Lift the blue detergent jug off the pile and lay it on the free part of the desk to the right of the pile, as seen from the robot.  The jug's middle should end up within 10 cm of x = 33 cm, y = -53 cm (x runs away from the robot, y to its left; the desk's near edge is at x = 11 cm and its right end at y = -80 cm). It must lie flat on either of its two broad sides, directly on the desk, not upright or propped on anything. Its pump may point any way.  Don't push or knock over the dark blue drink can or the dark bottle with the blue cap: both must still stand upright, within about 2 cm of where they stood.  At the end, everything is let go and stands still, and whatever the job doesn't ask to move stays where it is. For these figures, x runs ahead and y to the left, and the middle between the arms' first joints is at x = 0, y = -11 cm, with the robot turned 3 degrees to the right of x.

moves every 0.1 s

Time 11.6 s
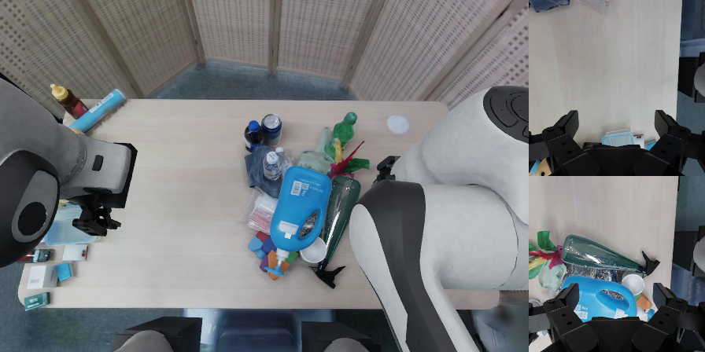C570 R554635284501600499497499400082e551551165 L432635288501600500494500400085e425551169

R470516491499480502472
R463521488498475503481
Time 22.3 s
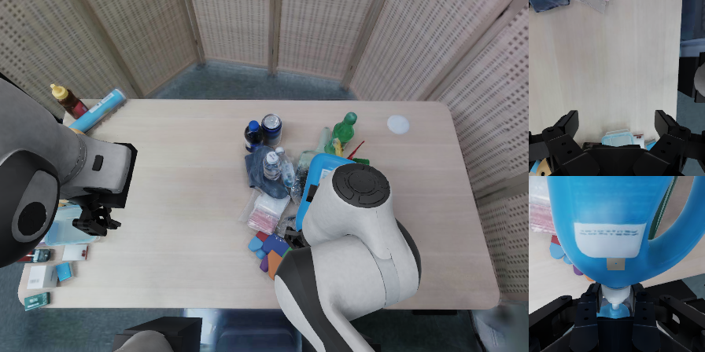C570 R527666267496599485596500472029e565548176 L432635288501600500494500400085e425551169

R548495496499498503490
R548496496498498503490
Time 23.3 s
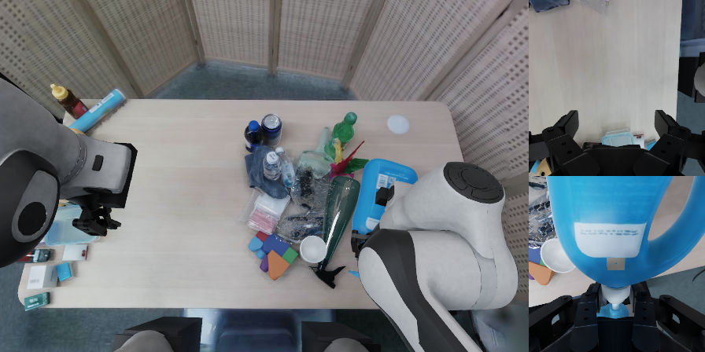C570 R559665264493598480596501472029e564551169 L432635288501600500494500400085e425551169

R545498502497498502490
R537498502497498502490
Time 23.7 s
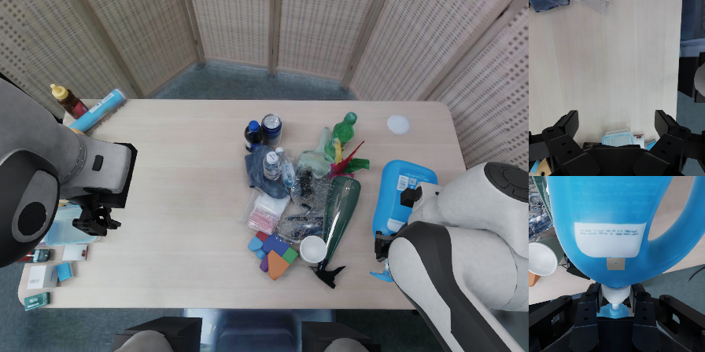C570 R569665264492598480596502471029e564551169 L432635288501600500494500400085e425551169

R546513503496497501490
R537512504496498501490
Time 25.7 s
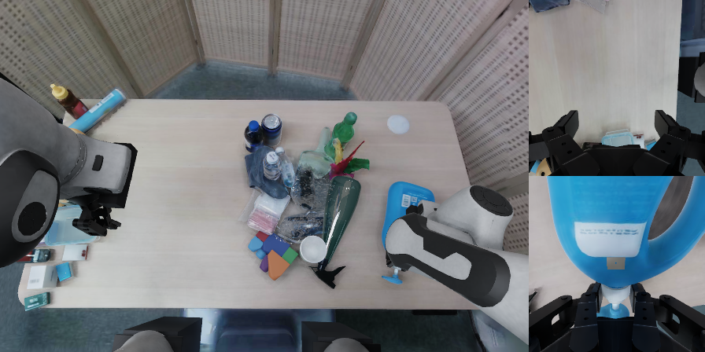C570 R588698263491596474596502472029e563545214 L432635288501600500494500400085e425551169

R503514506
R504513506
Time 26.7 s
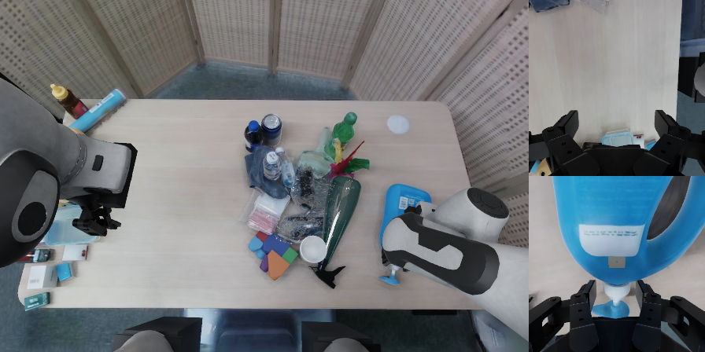C570 R588701263491596475596502472045e562546217 L432635288501600500494500400085e425551169

R503506505
R503506505
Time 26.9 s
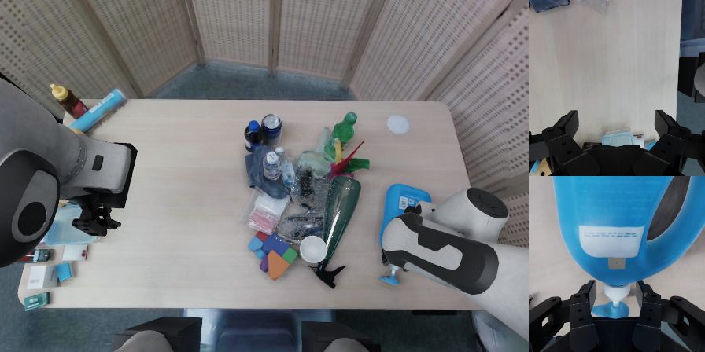C570 R588701263491596475596502473045e562546218 L432635288501600500494500400085e425551169

R503505504
R503504503
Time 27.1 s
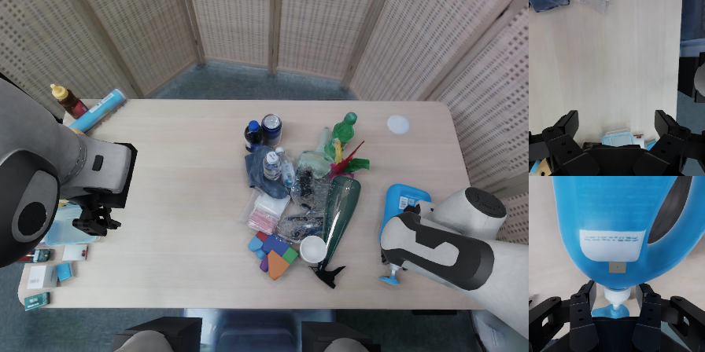C570 R588702264492596475596501473045e562546219 L432635288501600500494500400085e425551169

R502503502
R501501501
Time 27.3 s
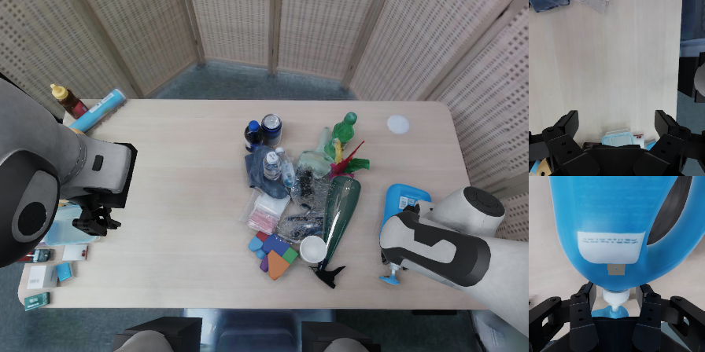C570 R588702264492596474596501473045e561546220 L432635288501600500494500400085e425551169

hold
hold
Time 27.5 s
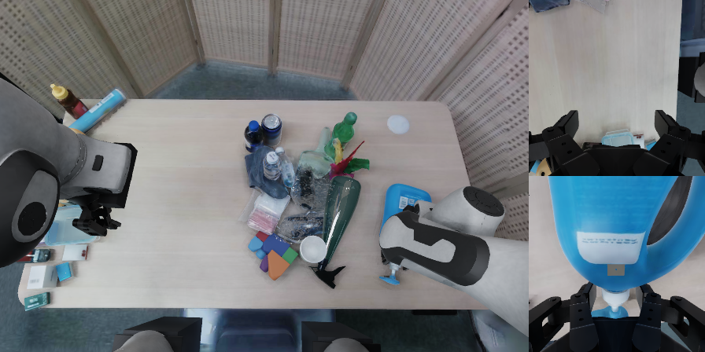C570 R588702264492596474596501473045e561546220 L432635288501600500494500400085e425551169

hold
hold
R501493501501500501540
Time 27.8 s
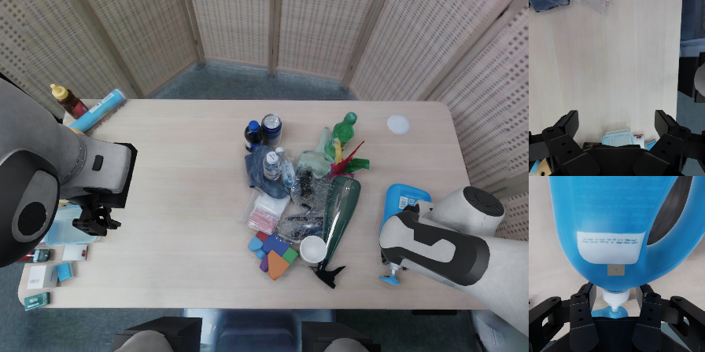C570 R588702264492596474596501473046e561546220 L432635288501600500494500400085e425551169

R501487501501500501540
R500474501501500501537
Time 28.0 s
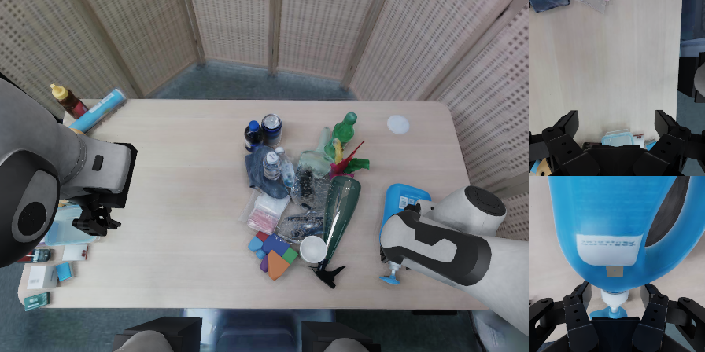C570 R589702264492596475596501474060e562546219 L432635288501600500494500400085e425551169

R499461499500500501529
R498448498500501501521
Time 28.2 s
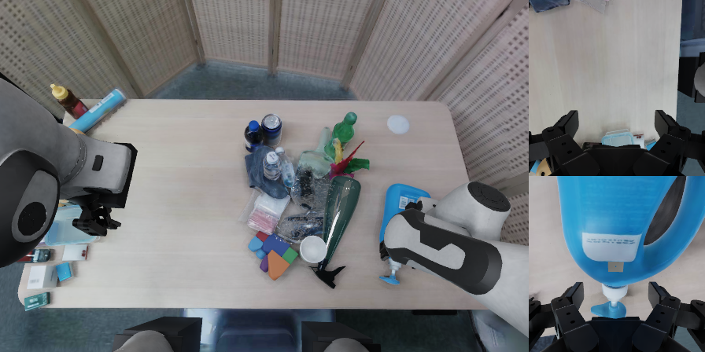C570 R589698265492596474597501475076e562545214 L432635288501600500494500400085e425551169

R498439497501502501513
R499439496
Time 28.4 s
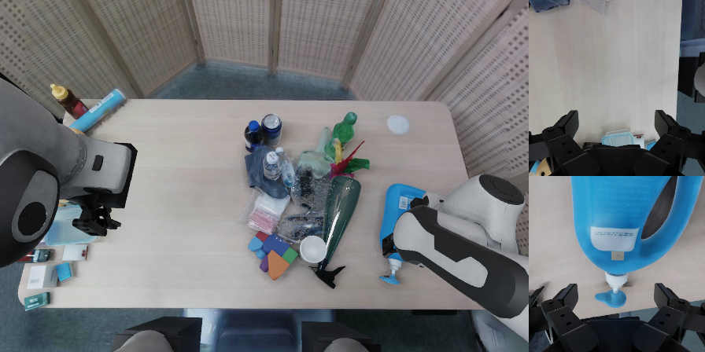C570 R589690265491596474597502475085e564544205 L432635288501600500494500400085e425551169

R499442495
R500452493
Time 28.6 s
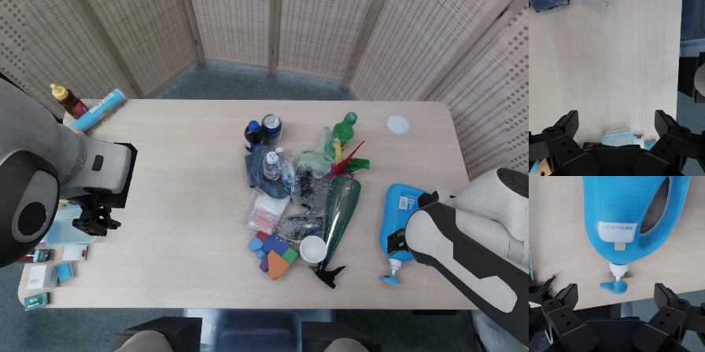C570 R588683266489596475597504475085e565544196 L432635288501600500494500400085e425551169

R501462492
R502475491499501497500
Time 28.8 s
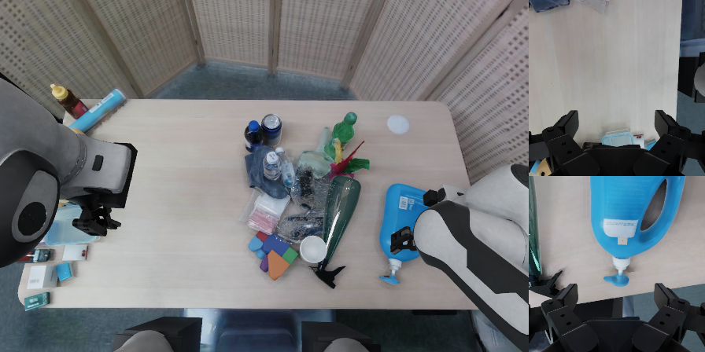C570 R587678266489596476597505475085e565545190 L432635288501600500494500400085e425551169

R503485491499501497500
R504491491498501496500
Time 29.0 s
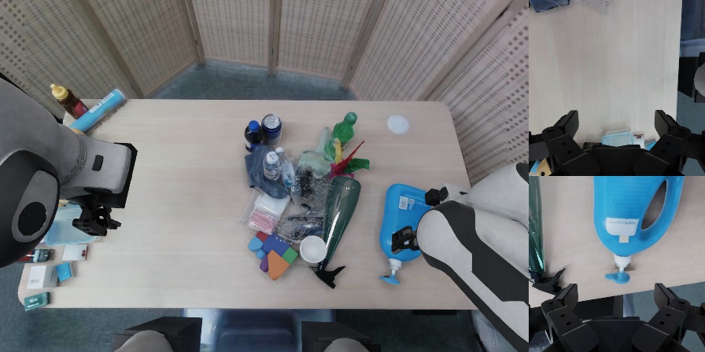C570 R587676266489597477597505475085e565545188 L432635288501600500494500400085e425551169

R505494491498502496500
R505495491498502496500
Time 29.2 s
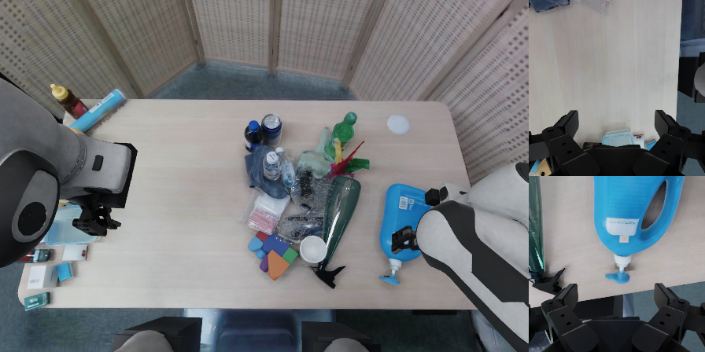C570 R587676266489597477597505475085e565545188 L432635288501600500494500400085e425551169

R505495491498502497500
R505495491498502497500
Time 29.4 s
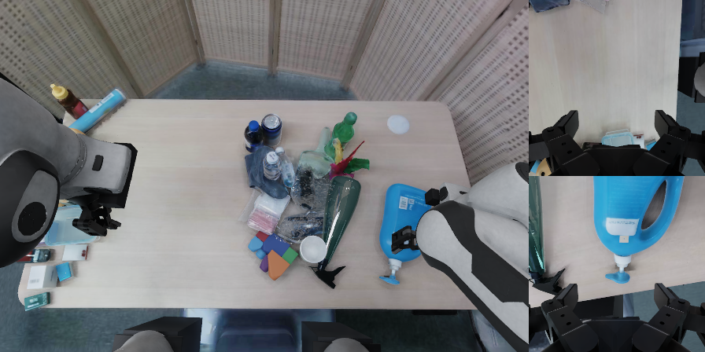C570 R587676266489597477597505475085e565545188 L432635288501600500494500400085e425551169

R505495491498501497500
R505495491498501497500
R505495491498501497500
R505495491498501497500
R505495491498501497500
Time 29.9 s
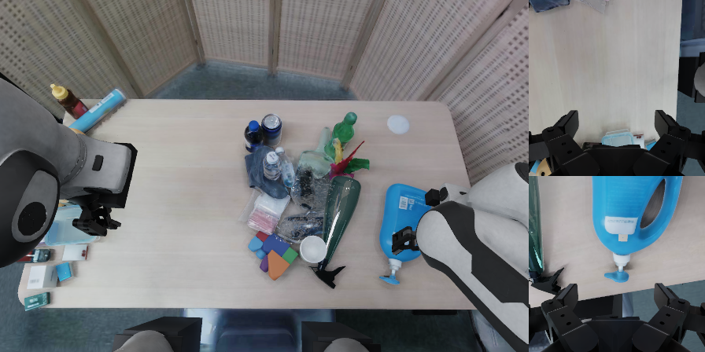C570 R588676265490596476597504475085e565545187 L432635288501600500494500400085e425551169

R504496493499502497500
R503496495
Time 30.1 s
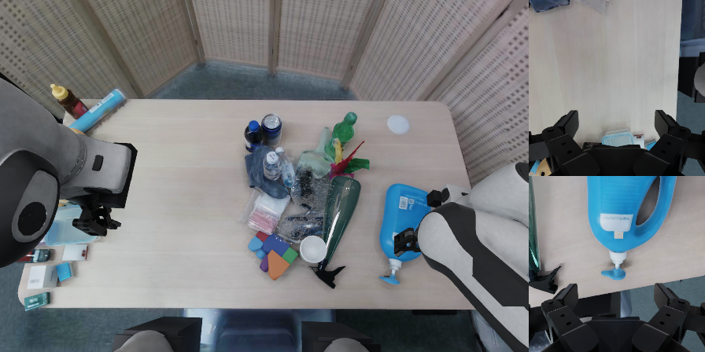C570 R589675265491596475597502474085e564545187 L432635288501600500494500400085e425551169

R500498497
R499500497
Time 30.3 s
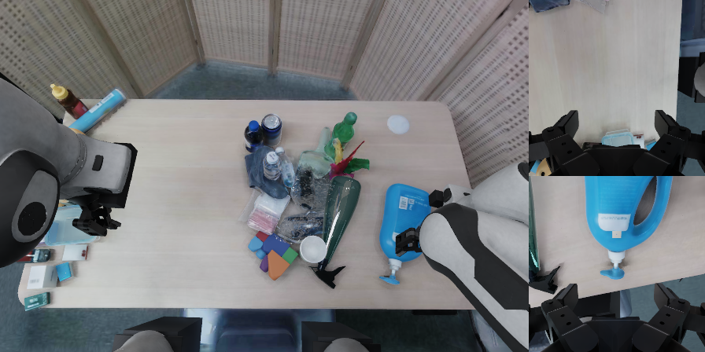C570 R589675265491596475596502473085e564546186 L432635288501600500494500400085e425551169

R498501498
R498501498
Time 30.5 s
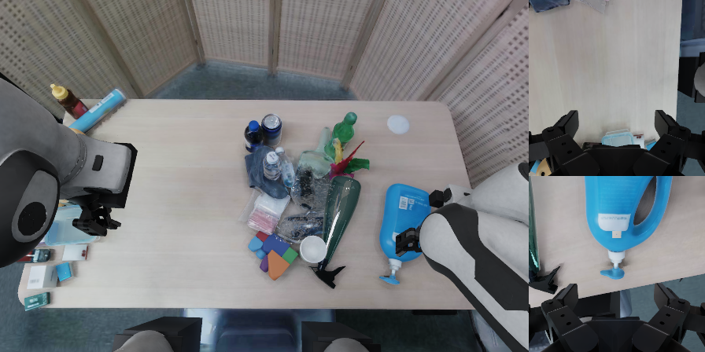C570 R589674265491597475596502473085e564546186 L432635288501600500494500400085e425551169

R498501498
R498501498
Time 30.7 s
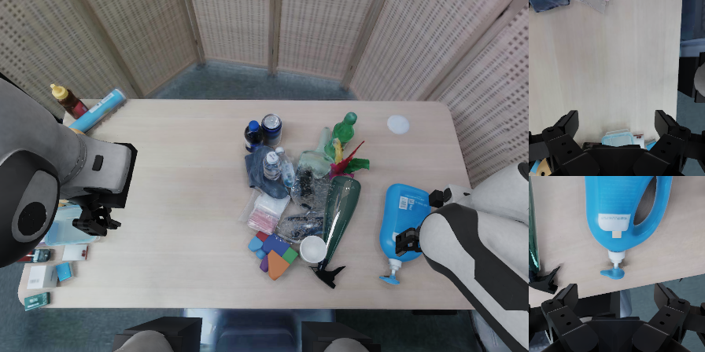C570 R589674265491597475596502473085e564546186 L432635288501600500494500400085e425551169

R498501497
R499501497
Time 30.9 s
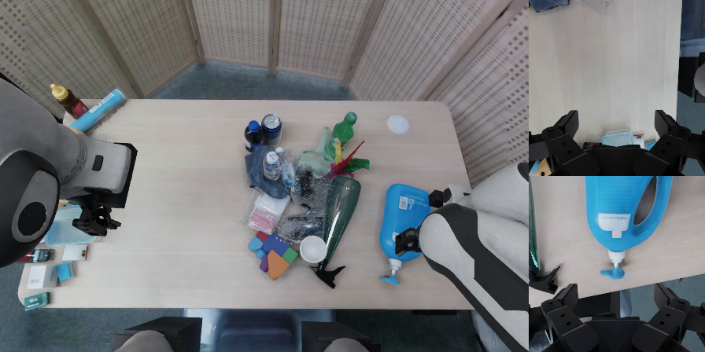C570 R589675264491597475596502473085e564546186 L432635288501600500494500400085e425551169

R499501498
R499501498
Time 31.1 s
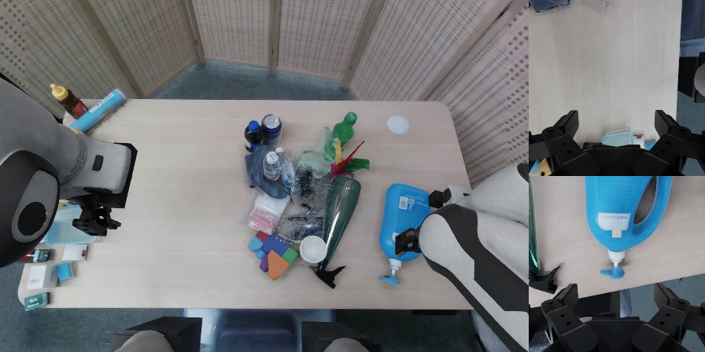C570 R589675264491596475596502473085e564546186 L432635288501600500494500400085e425551169

R499501499
R499501499
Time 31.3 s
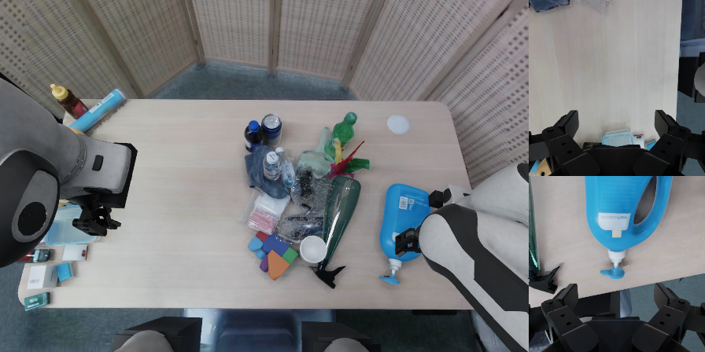C570 R589675264491596475596502473085e564546186 L432635288501600500494500400085e425551169

hold
hold
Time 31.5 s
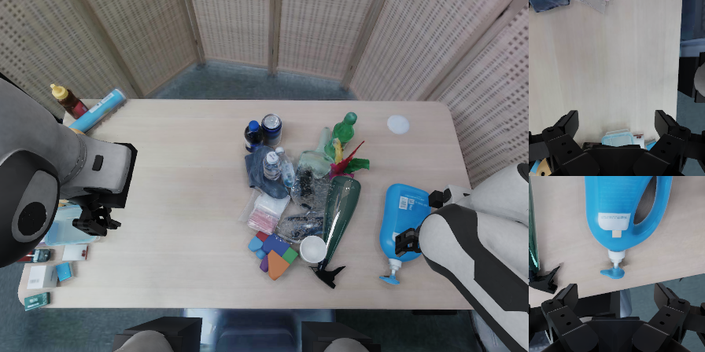C570 R589675264491596475596502473085e564546186 L432635288501600500494500400085e425551169

done
